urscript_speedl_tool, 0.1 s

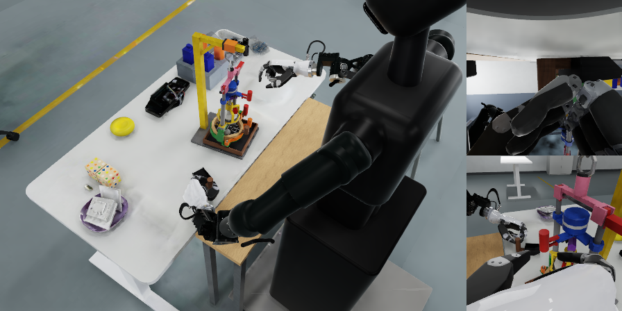R 105 878 1010, -79 22 -58, -60 -2 80, 31, tips -15 118 192, -16 176 200, -26 128 150, -48 134 143, -69 139 137. L -68 1092 758, 54 20 82, -83 0 55, 19, tips 57 138 190, 60 180 201, 60 135 146, 80 139 136, 101 145 128. Camera 1143, 0 78 62, 100 0 0

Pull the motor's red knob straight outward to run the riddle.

speedl(in_tool([0.000, 0.000, 0.000, 0.00, 0.00, 0.00]), a=5) # right
rq_move(164) # right
set_thumb([0.000, 0.000, 0.000]) # right
set_index([0.000, 0.000, 0.000]) # right
set_middle([0.000, 0.000, 0.000]) # right
set_ring([0.000, 0.000, 0.000]) # right
set_little([0.000, 0.000, 0.000]) # right
speedl(in_tool([0.000, 0.000, 0.000, 0.00, 0.00, 0.00]), a=5) # left
rq_move(175) # left
set_thumb([0.000, -0.009, 0.002]) # left
set_index([0.000, 0.000, 0.000]) # left
set_middle([0.000, 0.000, 0.000]) # left
set_ring([0.000, 0.000, 0.000]) # left
set_little([0.000, 0.000, 0.000]) # left
